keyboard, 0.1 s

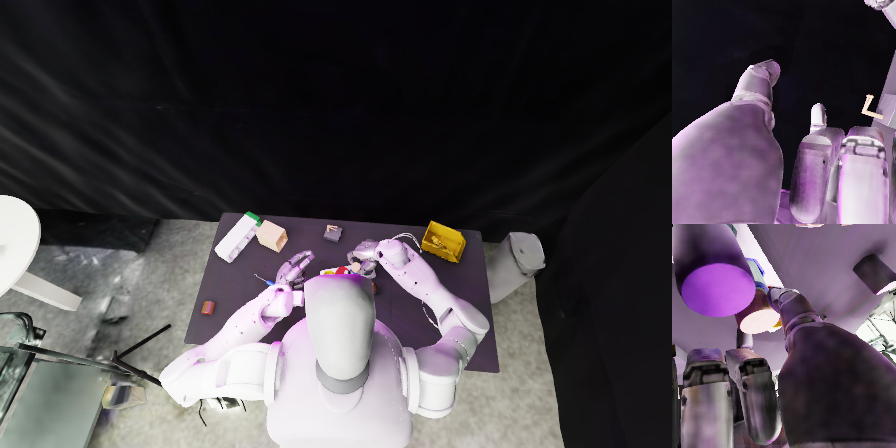R 69 1282 535, -21 96 -15, 53 -2 -85, 35, tips -46 -74 199, -45 -121 200, -25 -78 97, -4 -80 91, 14 -84 82. L -101 1129 512, 84 -16 51, -20 79 58, 54, tips -48 71 195, -48 137 196, -22 83 95, -3 85 90, 15 90 78. Camera 1357, -1 87 50, 100 1 0

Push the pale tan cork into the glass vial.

R> f2 x14 L> z3
